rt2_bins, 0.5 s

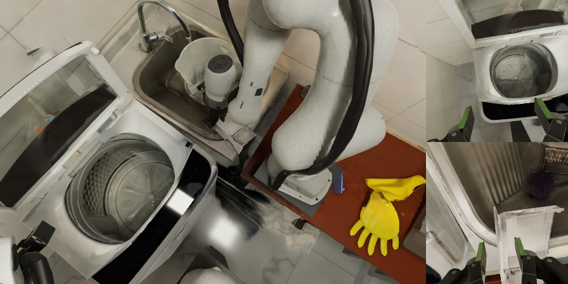R 308 -251 67, -8 11 -99, -15 -98 -10, 46. L 349 310 521, 49 2 -87, -1 -100 -3, 88. Camera 98 56 1052, 17 -23 -96, -80 -60 0

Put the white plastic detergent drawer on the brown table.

0 111 128 126 130 134 124 123 128 128 128 128 128 128 0
